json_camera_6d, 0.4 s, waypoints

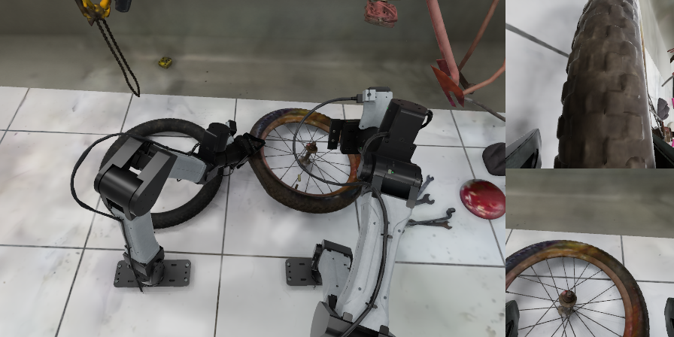R 230 -101 668, -1 -49 87, 100 -2 0, 98. L 9 -65 937, 71 -22 66, 52 -46 -72, 63. Camera 867, 0 -48 -88
{"right": {"position": [0.230, -0.101, 0.668], "rotation": [-0.020, -0.869, -0.494, 1.000, -0.025, 0.003], "gripper": 0.098}, "left": {"position": [0.009, -0.065, 0.937], "rotation": [-0.466, -0.859, 0.215, 0.523, -0.463, -0.715], "gripper": 0.063}}

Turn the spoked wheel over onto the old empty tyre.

{"right": {"position": [0.230, -0.101, 0.668], "rotation": [-0.020, -0.869, -0.494, 1.000, -0.025, 0.003], "gripper": 0.098}, "left": {"position": [0.009, -0.066, 0.936], "rotation": [-0.459, -0.862, 0.213, 0.528, -0.458, -0.715], "gripper": 0.021}}
